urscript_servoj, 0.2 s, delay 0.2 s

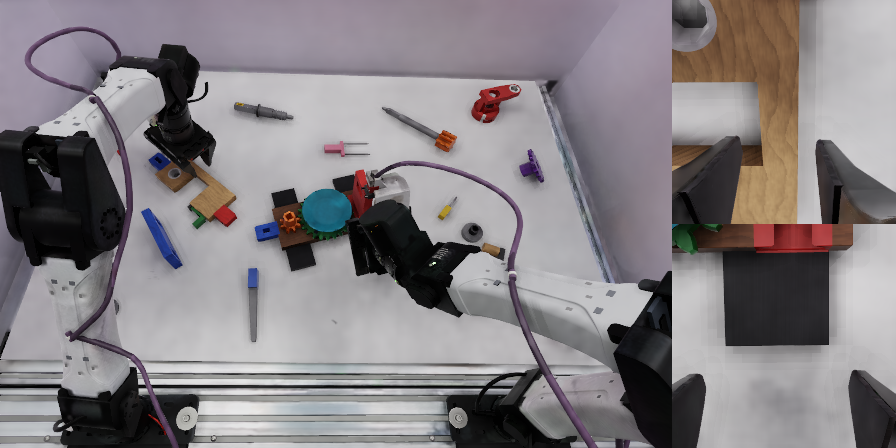R joints 44 88 41 -2 19 20, 287 -92 47, 68 19 -71, 28 -96 1, 62. L joints -6 132 113 -61 -12 -56, 469 268 47, 18 20 -96, 78 -63 2, 34. Camera -2 3 704, 46 -3 -89, 0 -100 3
servoj([0.7607, 1.5317, 0.7112, -0.0286, 0.3336, 0.3482]) # right
rq_move(73) # right
servoj([-0.1008, 2.3091, 1.9670, -1.0626, -0.2168, -0.9702]) # left
rq_move(155) # left

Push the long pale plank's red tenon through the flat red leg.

rq_move(72) # right
servoj([-0.0933, 2.3648, 1.9550, -1.0120, -0.2127, -0.9479]) # left
rq_move(158) # left
